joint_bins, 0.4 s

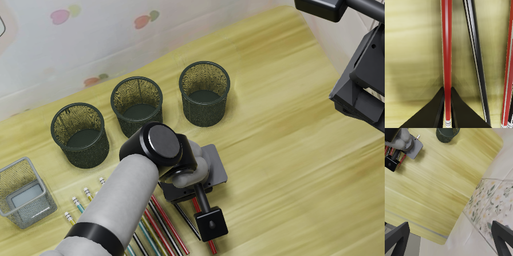R joints -105 54 -79 -105 106 71 12, 397 -150 412, 31 1 -95, 62 -76 20, 89. L joints -47 10 -64 -57 -66 -42 -53, 470 18 12, 7 0 -100, -2 100 0, 7. Camera 189 111 872, 40 -14 -90, -33 -94 0

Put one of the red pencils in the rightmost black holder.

128 128 128 128 128 128 128 254 114 162 104 62 133 175 121 0
